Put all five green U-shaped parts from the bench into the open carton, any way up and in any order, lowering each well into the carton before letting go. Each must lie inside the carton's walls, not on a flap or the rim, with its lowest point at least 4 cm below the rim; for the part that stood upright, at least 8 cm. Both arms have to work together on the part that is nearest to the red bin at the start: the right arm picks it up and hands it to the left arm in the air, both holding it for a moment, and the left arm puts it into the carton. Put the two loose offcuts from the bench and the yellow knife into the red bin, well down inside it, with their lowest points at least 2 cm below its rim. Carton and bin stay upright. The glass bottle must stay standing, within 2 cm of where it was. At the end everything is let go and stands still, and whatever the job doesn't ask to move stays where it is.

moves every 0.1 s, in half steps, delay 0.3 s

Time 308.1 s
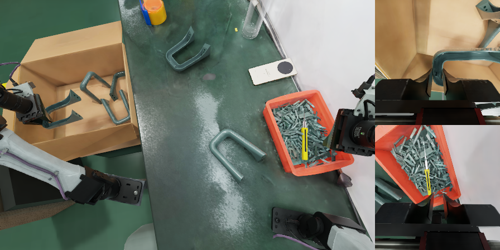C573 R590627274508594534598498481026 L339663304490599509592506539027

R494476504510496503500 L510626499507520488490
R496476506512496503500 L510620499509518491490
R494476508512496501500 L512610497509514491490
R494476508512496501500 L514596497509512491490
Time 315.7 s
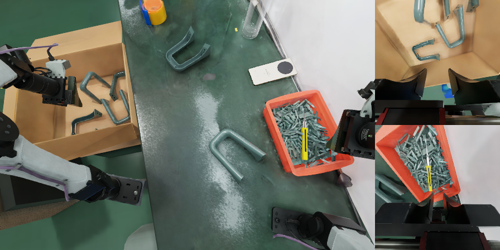C573 R589623272507593535598499482026 L376647318501597525600501492062

L591462520508520497500
L591464520508518497500
L591466522508518497500
L591466524510520497500
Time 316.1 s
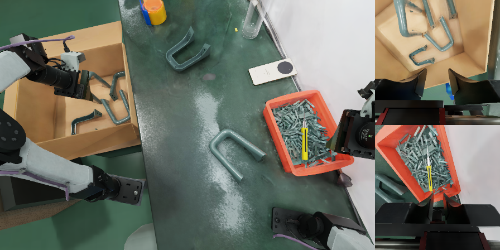C573 R589623272507593535598500482026 L390644323505596527598501478062

L589464524512520497500
L588464528512520497500
R492500499500496502500 L588462530514518497500
R484500499498492502500 L588462532514518495500
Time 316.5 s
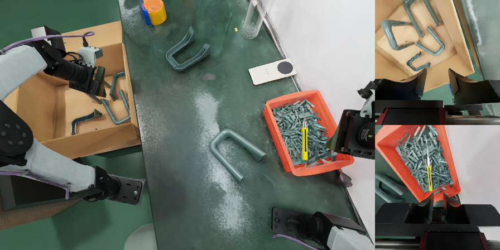C573 R589623272507593535598499482026 L402643327510596527594500467062

R460502495496482502536 L586460538516518495500
R438502492492474501536 L583458545518518495500
R425502487488468503522 L585456553518516495500
R421502483484468503500 L587460556518516493500
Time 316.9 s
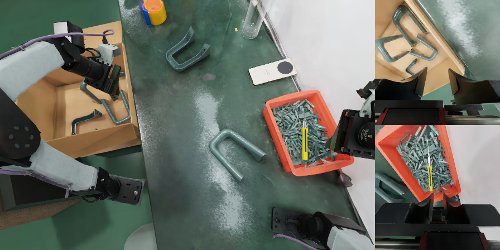C573 R588623272506593536599500484033 L417643330516595526588498453062

R421502483482468501500 L589468554514516493500
R419506483478470501500 L589476548512516493500
R421512481474472498500 L589476548512516493500
R423514477472474496500 L589474548512516493500
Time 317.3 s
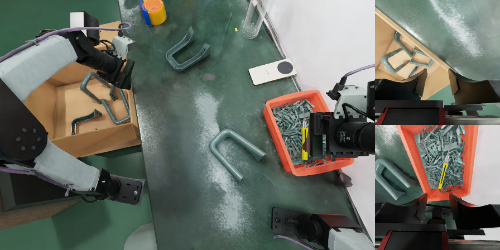C573 R576622271498594533600500505062 L430640335521594529582499443062

R423514477472476494500 L591474550513514491500
R423514477472476492500 L591474548511514491500
R425514477473478490500 L593476544511514491500
R427516477473480488500 L593476544509514491500
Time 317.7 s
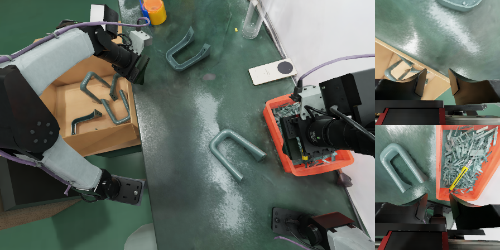C573 R564622271493596526597501524062 L441639340525593528576499435062

R429518475475482486500 L592478540508512493500
R430520473475482484500 L592478538506512492500
R432522474475484482500 L590482532505512492500
R434522474477486481500 L590482530503512492500
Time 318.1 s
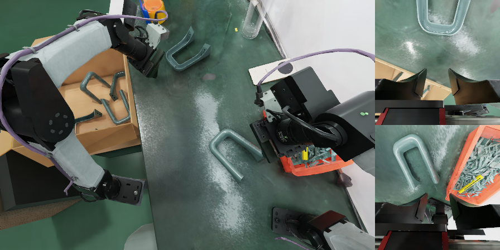C573 R550623269492598515591502541062 L454639346530591529569500428062

R436526474479486479500 L591486526500510494500
R440530474479488479500 L589488524500510494500
R465526478483494481500 L563488510498506496500
R473530478485496481500 L556490508498506496500
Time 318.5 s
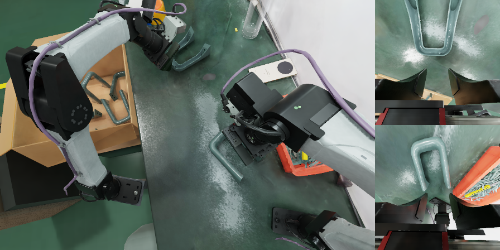C573 R534625267495600505583501555062 L469638354535589529562501422062

R479530477487498483500 L550490507498504496500
R473530478487496483500 L553490513498504496500
R483528481489498483500 L548492503
R493530486489500485500 L542494499498502496500
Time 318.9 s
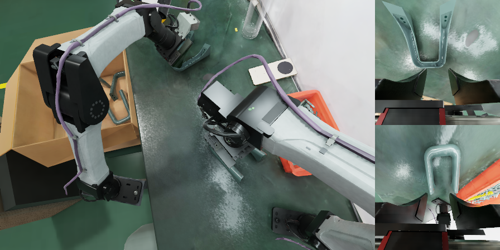C573 R525628266498600501579501562062 L479639358538588528558501419062

R499530486491502485500 L534496496
R499532486491502485500 L532494502498502496500
R497534486493502488500 L532492506
R495532488493502488500 L532492504
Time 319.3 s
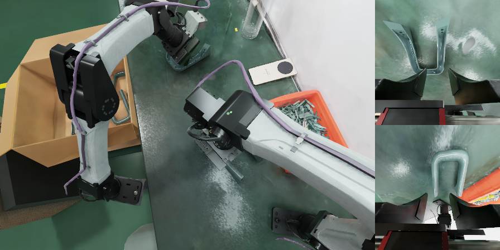C573 R520630265500600499576501565062 L484640360539588527556501417062

R497528492495502490500 L526492498
R496532494495502490500 L528492496
R498534496497504492500 L528494498498502498500
R498532496497504492500 L526494498
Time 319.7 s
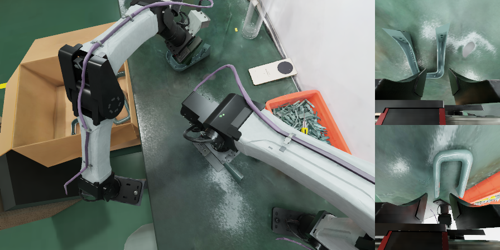C573 R519633263503600497575500566062 L487641362540588526555500416062

R498530496497504492500 L520492495
R502528494497504492500 L514490493
R502528494495504490500 L514488495
R505528492495504490500 L514486495
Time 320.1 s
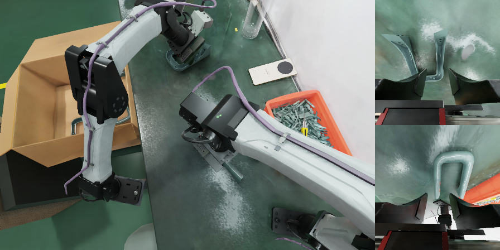C573 R519634263503600497575500566062 L488642362540588526554500416062

R505528492495504490500 L514486495
R505526492495504492500 L514486495
R505526492497504492500 L516486495
R505526492497504492500 L516486495
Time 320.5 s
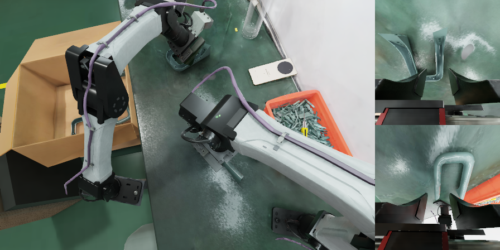C573 R518634264503600497575500566062 L488642362540588525554500416062

R505526492497504490500 L514486495
R506526492495504490500 L516486495
R507526490495504490500 L516486497
R507526490495504490500 L516486497
R506526492495504490500 L514486497
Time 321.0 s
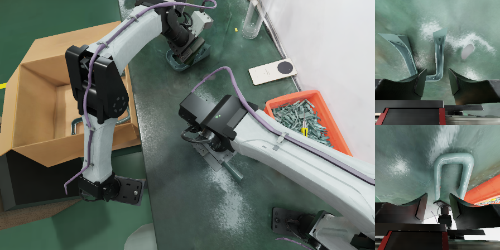C573 R518634264502600497575500566062 L488642362540588525554500416062

R506526492495504490500 L514488495
R506526492495504490500 L514488495
R506526492495504490500 L514488495
R507526490495504490500 L514488495
R506522492497504492500 L514488495
R506514494498502494500 L514488495
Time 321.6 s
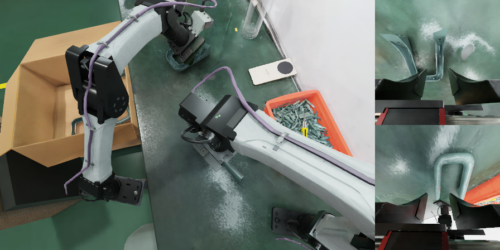C573 R518634264503600497575500566062 L489642362540588525554500416062

R506510494 L514488495
R506510494 L514488495
R506510494 L514488495
R506510496 L510492497
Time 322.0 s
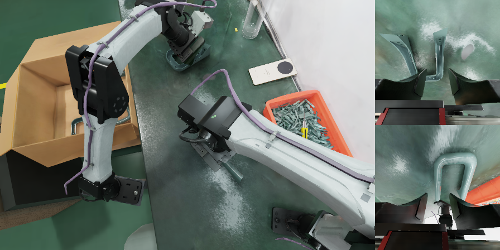C573 R518636263504600495576500565062 L489642362540588525554500416062

R508510497 L506496498
R508510497
R508510497
R506510496
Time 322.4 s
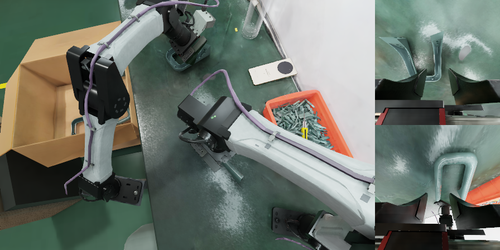C573 R518636263504600495576500565062 L490641361541588525554499416062

R506508496
R506508498
R506506500
R506506500
R506506498
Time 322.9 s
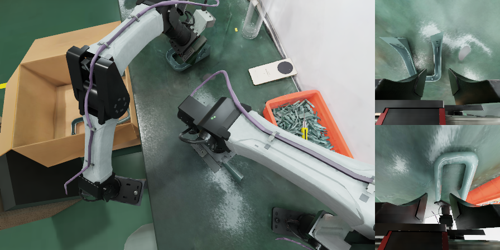C573 R518636263505600495576500565062 L490641361541588525554499416062

R506516496 L504510502
R506524494498502496500 L510518505500496500500
R506536492 L515532509
R504542494498502496500 L521540513500494500500
R505546492 L521538519504494500500
R502546494 L519532523506492500500
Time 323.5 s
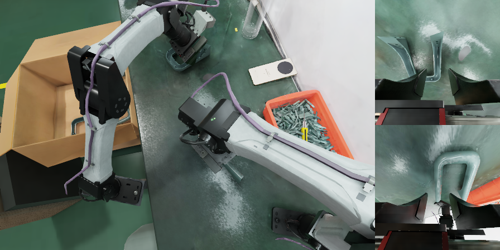C573 R519638262505600495576499565062 L491641361540588525554499416062

R500540496 L514522525510494501500
R498534500 L512516529510494501500
R498530500 L508514529512496501500
R500528500 L506518528512496501500
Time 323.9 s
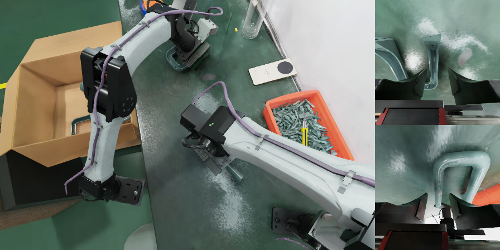C573 R520644260507600493577499564062 L494649360540589521556495417062

R502528498 L502520524512496503500
R502526498 L501526522510496503500
R502526498 L499534516508496505500
R502526498 L495540512506496504500
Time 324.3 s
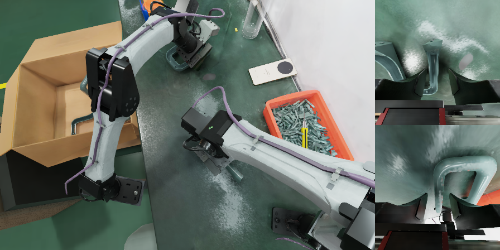C573 R520648260506600494577499564062 L495651361540589522557495418062

R502528498 L493548510504498506500
R502528498 L490554503502498506500
R502522498 L488554499499498508500
R502514498 L486554497499498508500
